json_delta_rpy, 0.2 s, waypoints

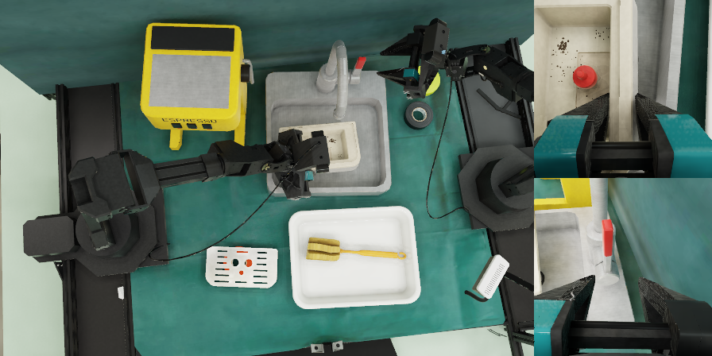R 287 -189 180, 27 84 -48, 95 -31 0, 43. L 90 -14 75, 1 -59 -81, -100 -1 0, 20. Camera -130 118 1218, 18 -2 -98, -11 -99 0

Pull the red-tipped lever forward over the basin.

{"right": {"position": {"x": 0.1, "y": -0.1, "z": 2.6}, "rotation": {"roll": 0.3, "pitch": -0.2, "yaw": -0.2}, "grip": 0.63}, "left": {"position": {"x": 4.6, "y": -10.2, "z": 19.8}, "rotation": {"roll": -3.1, "pitch": -0.6, "yaw": 0.0}, "grip": 0.00}}
